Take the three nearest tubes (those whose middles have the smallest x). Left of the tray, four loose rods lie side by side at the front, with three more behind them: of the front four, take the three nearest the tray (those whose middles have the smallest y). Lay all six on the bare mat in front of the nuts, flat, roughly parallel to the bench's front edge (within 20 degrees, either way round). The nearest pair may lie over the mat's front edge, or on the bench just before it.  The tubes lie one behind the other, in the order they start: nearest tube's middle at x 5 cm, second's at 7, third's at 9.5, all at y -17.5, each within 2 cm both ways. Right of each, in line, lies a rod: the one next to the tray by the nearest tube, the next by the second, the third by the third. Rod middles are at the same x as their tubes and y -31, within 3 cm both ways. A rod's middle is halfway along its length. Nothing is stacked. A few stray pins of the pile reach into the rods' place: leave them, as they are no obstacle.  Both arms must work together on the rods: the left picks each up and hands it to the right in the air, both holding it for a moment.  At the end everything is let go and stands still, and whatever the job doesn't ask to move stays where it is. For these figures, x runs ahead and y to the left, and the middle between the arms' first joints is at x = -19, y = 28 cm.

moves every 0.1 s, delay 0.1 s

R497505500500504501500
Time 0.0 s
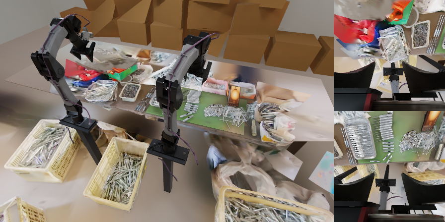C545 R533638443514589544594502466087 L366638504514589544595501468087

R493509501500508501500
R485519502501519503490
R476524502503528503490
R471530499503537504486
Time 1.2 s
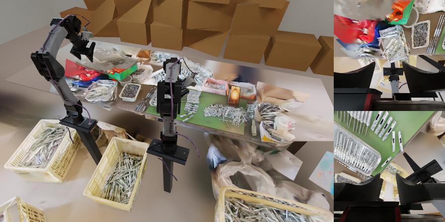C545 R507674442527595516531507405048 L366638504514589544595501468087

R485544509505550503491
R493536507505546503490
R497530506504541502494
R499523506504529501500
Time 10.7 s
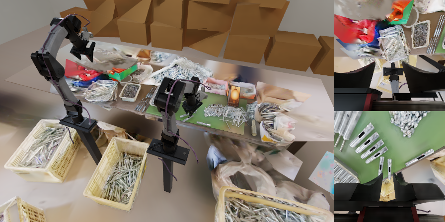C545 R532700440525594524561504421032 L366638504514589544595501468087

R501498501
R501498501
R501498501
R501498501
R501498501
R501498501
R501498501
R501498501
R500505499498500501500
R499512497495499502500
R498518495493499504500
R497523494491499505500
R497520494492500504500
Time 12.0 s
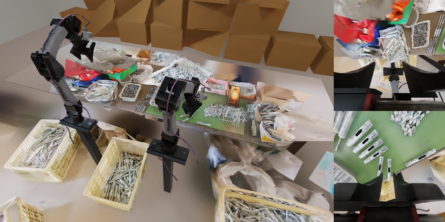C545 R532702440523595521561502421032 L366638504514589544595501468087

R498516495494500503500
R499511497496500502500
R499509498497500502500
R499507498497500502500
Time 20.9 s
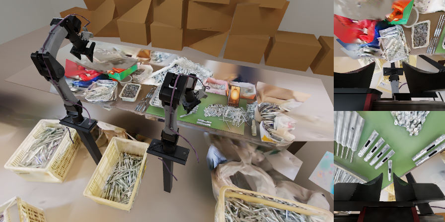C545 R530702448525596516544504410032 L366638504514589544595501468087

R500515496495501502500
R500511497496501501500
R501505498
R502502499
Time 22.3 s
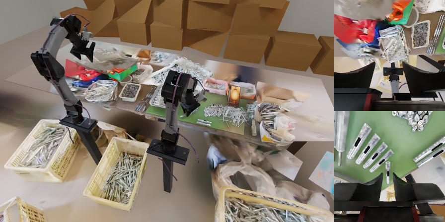C545 R529707447522597510544499410022 L366639504514589544595501468087

R501502499499500500487 L534515489499499499490
R501502500500500500488 L550519483500498499490
R501502499500500500488 L560521477500496498486
R501502499499500500488 L562523476500493498491
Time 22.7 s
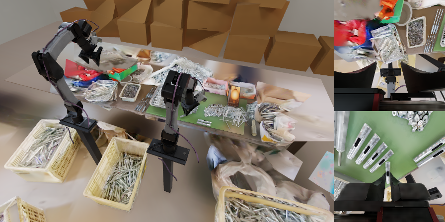C545 R529707447522597510544499410013 L379645500516590540593500463076

R502489503504500498490 L562524477500490498487
R503475507509500496490 L563525478500489498491
R508458513513505494490 L564528480499489498487
R512443518515510494490 L565532482498489499491
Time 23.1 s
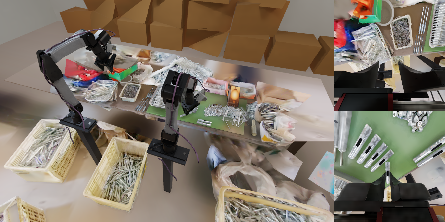C545 R529705447523597512544501410013 L403653492518590539592498462060

R529453506508521497490 L566533481498489500486
R544470490502530500490 L566532482498490499491
R562487475499536502490 L569528483500491498487
R571498470498537502490 L572522485501491496491
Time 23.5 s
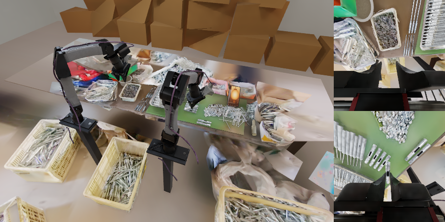C545 R539692448528595512524506403013 L425667484514593535594500465043

R563507472499536502490 L573522484502492495487
R553512477499535502490 L573525485501492495491
R525522481498528503490 L562532487501493495487
R505530483497523505490 L553538490501494495491
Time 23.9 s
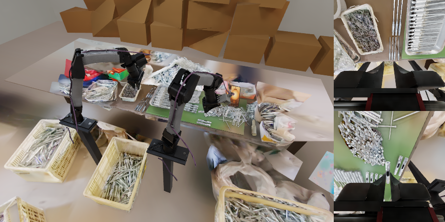C545 R560696440527596498486502401013 L448678478514593534595498468027

R496528489498515503490 L534541494501494496489
R494528490498510503490 L523543498500495497493
R495522492498506502490 L509535499500496499495
R496516492498504501490 L500532499500497502500
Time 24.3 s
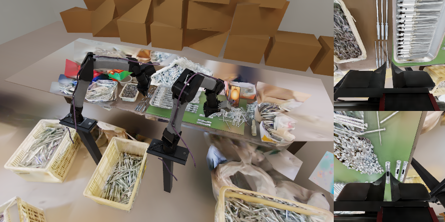C545 R561704439524597493473500404013 L460691476518592535596492472015

R496511492499503501490 L499521499
R496508492499502501490 L500511499
R495506492 L501507499
R496505492498502502490 L501506499
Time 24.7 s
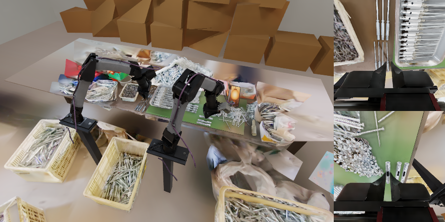C545 R561706439525597493472500404013 L460696476516593534596493473014

R495505492498502502490 L501506500
R496505492 L501506500
R496505493 L500506499
R497502495 L500505499
R499501497 L500502500
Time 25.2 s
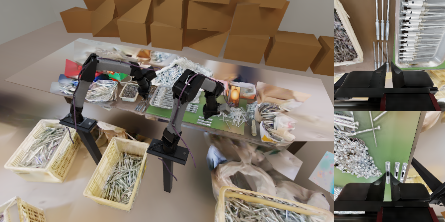C545 R560707437523597492471499404013 L460697476516592535596494474014

R499500498
R499500498
R499500498
R499500498
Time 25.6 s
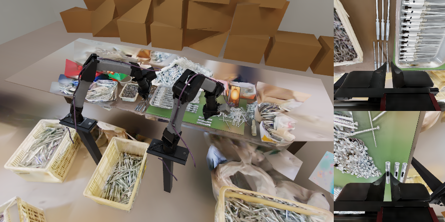C545 R560707437523597492470499405013 L460697476515592535596494474014

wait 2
R499500499500500500514 L500504499500500501500
R500501499500500500507 L499509497499500502500
R500500500500500500505 L499515495499499503500
R501497502 L498518493498499504500
R501497503 L498517492498499504500
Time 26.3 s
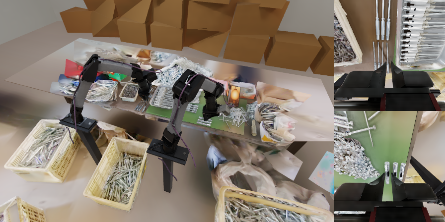C545 R560708436523597490469498405020 L460700475513593535597496474014

R502497504 L497515493498499504500
R502497503 L498509495
R501497503 L498504497
R501497503 L498501498
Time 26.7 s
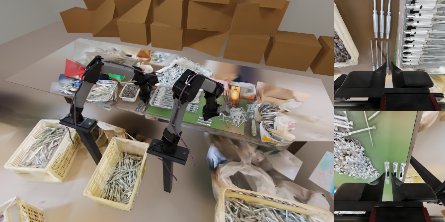C545 R560708436523597490469498405020 L460705474510594533597499475014

R501497503 L498500498
R501498503 L498500498
R501498503 L498500498
R501498502 L498500498
R501498502
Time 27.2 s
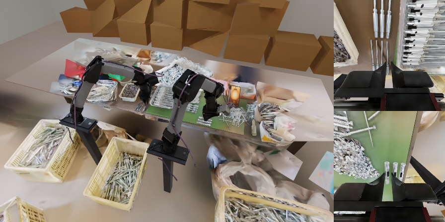C545 R560708436523597490469498405020 L460705473509594533597499476014

R501498502
R501498502
R502498502
R502498502
R501498501
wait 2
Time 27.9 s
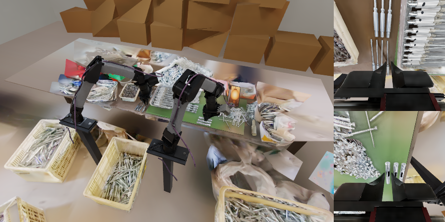C545 R560707436523597491469498405020 L459705473509594533597500476014

L500504500
L499509500500500502500
L499510500
L500510500500500502500
L501508500
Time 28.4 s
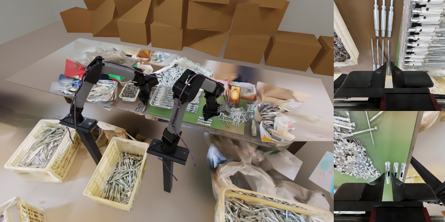C545 R560707436523597491469498405020 L459707473507594533597501475014

L501506501
L502504501
L502503502
L502503502
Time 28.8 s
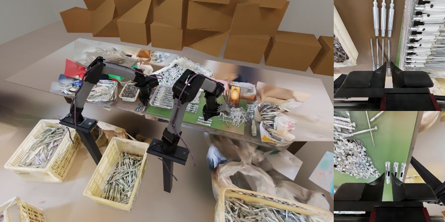C545 R560707436523597491469498405020 L458708472506594532597502475014

L502502502
L502502502
L502500502
L502500502
L502500502
L502500502
L502500502
L502500501
L502500501
hold
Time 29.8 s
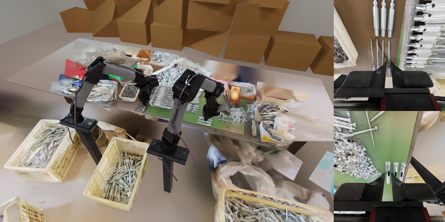C545 R560707436523597491469499405020 L458708473506594533597503475014

hold
hold
R502490502503500497500 L499503499
R504479504505500494500 L499506499499500501500
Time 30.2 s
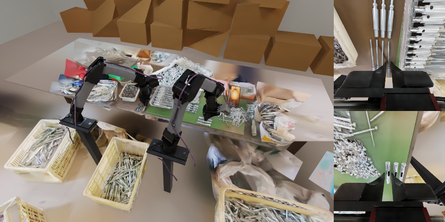C545 R560707436523597491469499405020 L459708473506594533597502476014

R504475505506499493500 L498506499
R503478503506499494500 L497505499
R500481501506495497500 L497505499499500502487
R497482500506490499500 L497506499499500502487
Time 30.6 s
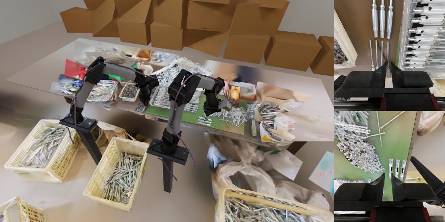C545 R562698438531595499470509405020 L459708473507594533597502476009

R489478501508484499500 L496505498
R483476500510480499500 L496505498
R469478502511476499505 L499488499500500498500
R460482505512474500505 L503470500501500493500
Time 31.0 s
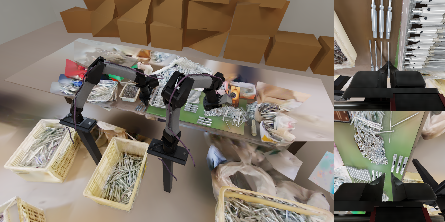C545 R559688439534593514485520403021 L459708473507594533597502476003

R455485507512473500507 L500457504499501489498
R454487509512473500505 L497444507498502485498
R453487510512473500507 L508414510493508475498
R453487510512474501500 L520392517490514467498
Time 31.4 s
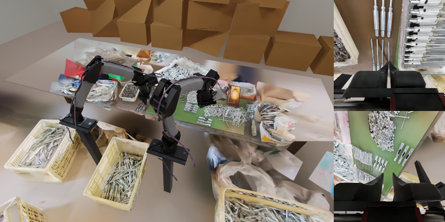C545 R547679439531588535508534406029 L459703473512594532597496475003

R450488510512474501506 L545414517485518466498
R447488510512474501500 L566443512482522468498
R450494510512474501506 L578467485480527469498
R455500510511474501500 L581485463478530471498
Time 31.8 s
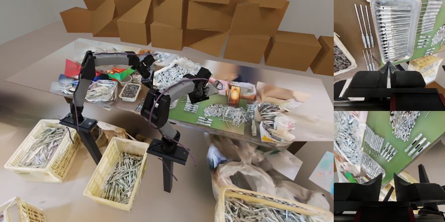C545 R533671442523580555531548418036 L475681483545587519587462468003

R468508510510477501505 L572480444478528471498
R477513509509480501500 L569464435479526469498
R481523510505482503500 L561457433480524471498
R481531511501484505500 L556459440481522473498
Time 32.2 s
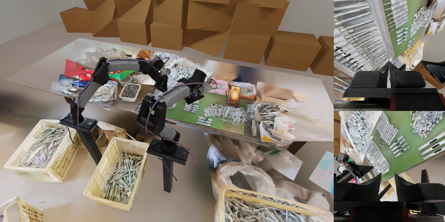C545 R525670445512572568547556432042 L500684473568573491564435459003

R486529508498490505500 L548472453482519477498
R490525505497494505500 L543482462482517479498
R494517502498496503500 L526499470484514486498
R495515502498497503500 L509512474486512492498
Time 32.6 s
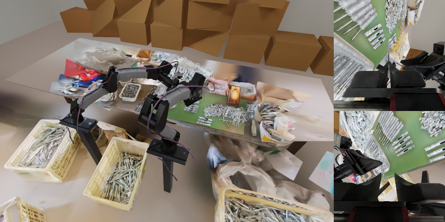C545 R523675447506571570551558437042 L519683461580552470540416462003

R494514501498497503500 L500507480490509496498
R495514501498497503500 L497503483493507498498
R495514501498497503500 L497496486496506498498
R495513501498497503500 L496493488497505498498
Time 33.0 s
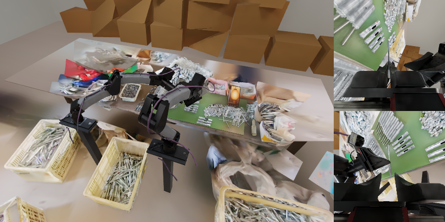C545 R523675447506571570551558437042 L521690458581546463535412467003

R495511500498497503500 L496490489497505498498
R496505501 L496488490497504498498
R498502501 L497485490498504498498
L497485491498504498498
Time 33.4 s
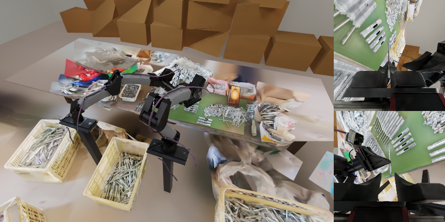C545 R521678447502572569551558437042 L521692457580546462535412468003

L498483492499504497498
L498484494499503497498
L499486497
L499487499
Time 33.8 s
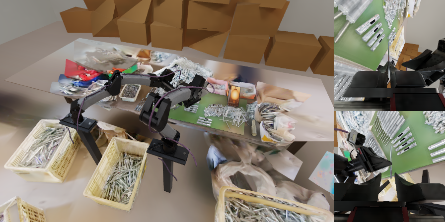C545 R521678447502572569551559437042 L521691455579545458534411469003

L500487501
L501487501
L501487501
L501489501
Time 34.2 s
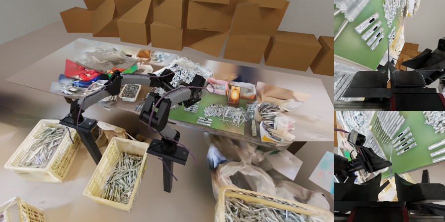C545 R521678447501572569551559437042 L520691455579544458533411469003

L501493501
hold
L500503501
L500504501
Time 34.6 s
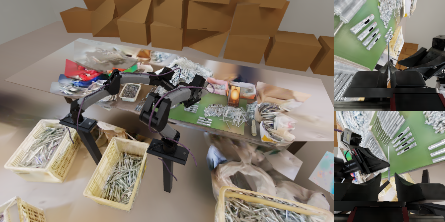C545 R521678447501572569551559437042 L521687455580543458531411468003

L500504501
L500504501
L500503501
L500503501
L500503501
L500503501
L500503501
R496499500502500498500 L500503501
R492499500505500496500 L500503501
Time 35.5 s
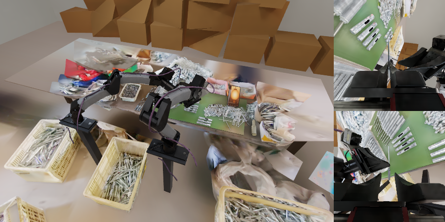C545 R521678447502572569551559437042 L521687455580543458531410468003

R486506500505499496500 L500502501
R484512501503500497500 L500502501
R486522502498501500500 L500502501
R491526503495503502500 L500502500
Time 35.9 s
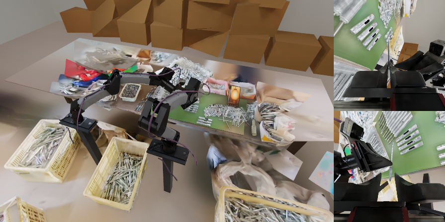C545 R516682448500568573557560444042 L521687455580543458531410468003

R497520503496504502490 L500502501
R499515502496505501490 L500502500
R501506501498504500494 L500502501
R502502501499504500500 L500502501
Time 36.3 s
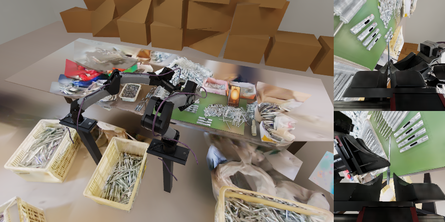C545 R513688449499571571555559441032 L521687455580543458531410468003

R503501500499503500500 L500502500
R502501500
R502501500 L500502500
R502501500
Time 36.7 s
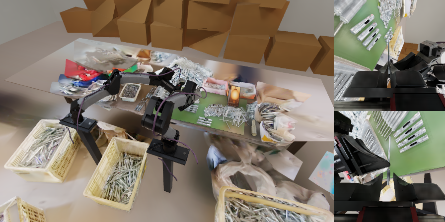C545 R513688449500571570555559441032 L521687455580543458531410468003

L500502500
hold
hold
hold
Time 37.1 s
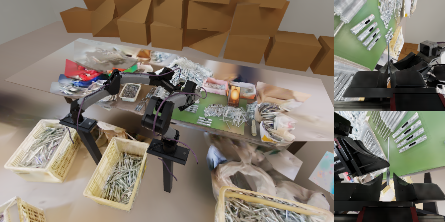C545 R514688449501571570554559439032 L521688455580543458532411468003

hold
R500500500500500500468
R500500500500500500468
R500500500500500500487
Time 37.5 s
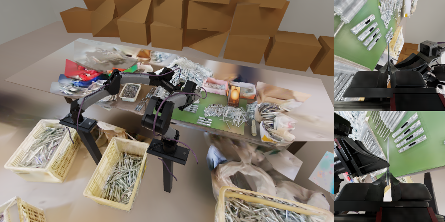C545 R514688449502572570554558439011 L521688455580543458532411468003

R499499500501500500492
R499499500501500500492
R499499500500499500492
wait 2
L500500500500500500530
L500500500500500500530
L500500500500500500521
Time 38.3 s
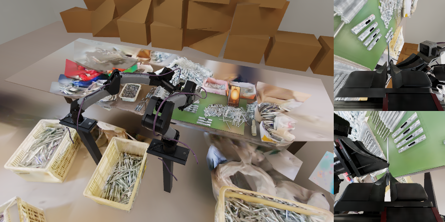C545 R514689449502572570553558439009 L521688455580543458532411468021

hold
R513491500502501498492 L495484508501499498500
R525484500505502497492 L489468516502498496500
R542486491500508496492 L479464519503498497500
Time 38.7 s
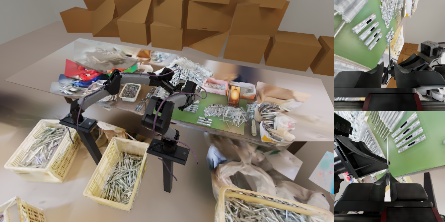C545 R515689448502572570553558438009 L520689455579544458533411469032

R553489484496513496492 L472456522506497496500
R563494477490520496492 L460463526511494502500
R571497472486525495492 L453476526516491509500
R578498468483528493492 L447489526520488514494
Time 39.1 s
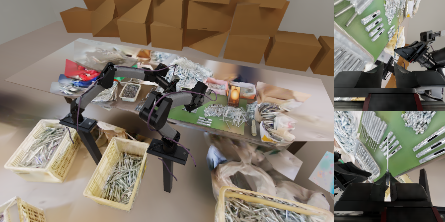C545 R530688442514577562542552426009 L509683459578550463540414468032

R582499465481530492492 L447497528523487516494
R583500462480532493492 L446500526525487518493
R583501459480533493492 L446501525526487518500
R582503457480533493492 L445501528526486519495
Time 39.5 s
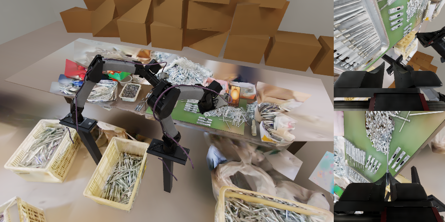C545 R554690433532587538519534408009 L490684462567572481562432461025

R581505456481533494492 L443502530526486519500
R566511465481531494492 L440504536525485519495
R551516473482530494492 L436507539524485520500
R526524478484525497492 L445519531522486523495
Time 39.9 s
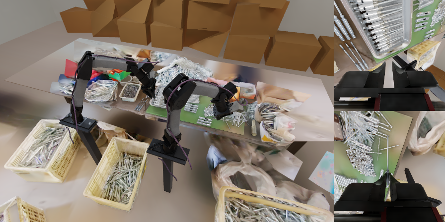C545 R576694423543590509491513401009 L471687468549587505581457459019

R510529479486522499492 L455530521521488525500
R505525486490515498492 L477523519519489519500
R503522491494510497492 L494512515518490513500
R502518492496507498492 L495518511512493510500
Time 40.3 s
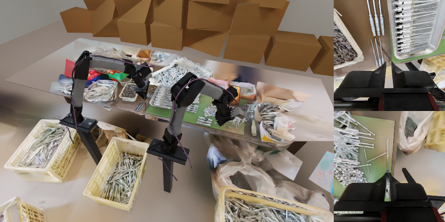C545 R580702419543590490475501403009 L458693473527593526591484463016

R500516492497505500492 L491524508507495509500
R500512494498504500492 L491519507504497506500
R500509494498503500492 L493516504503498505500
R500507494498503500492 L495511503502498504500
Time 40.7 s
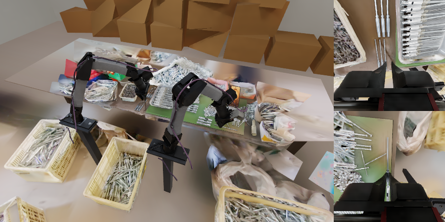C545 R580705419543589488472501404008 L457697474520592532593492465016

R500506494498503500492 L497509503502498504500
R500506494498503500492 L497509503502499504500
R500506494498503500492 L497509502501499503500
R500506495498502500492 L498506501
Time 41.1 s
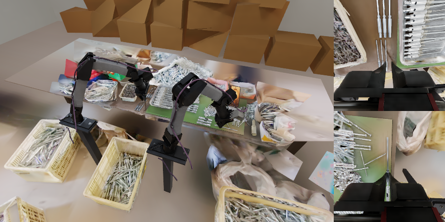C545 R580706418543589487472500404008 L456699475518592533594494466016

R500504496 L499503501
R501501497 L499502500
R501500498
hold
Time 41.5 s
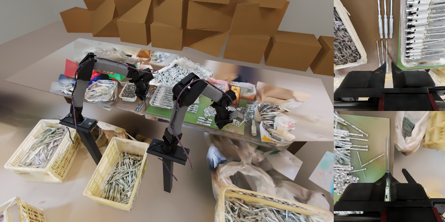C545 R579707417543589486470499404008 L456700475517592534594495467016

hold
R500500500500500500514 L498508499499500503500
R500500500500500500508 L497516499499500505500
R500500500500500500506 L496522499498500506500
L497521499498500505500
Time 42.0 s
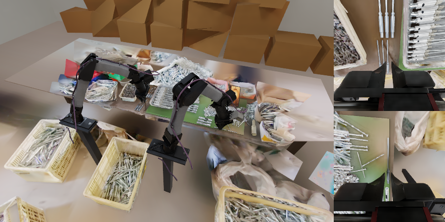C545 R580707417543589485470499404018 L455703475513593533594498467016

L498514499499500503500
L499509499499500502500
L500504500
L500502500
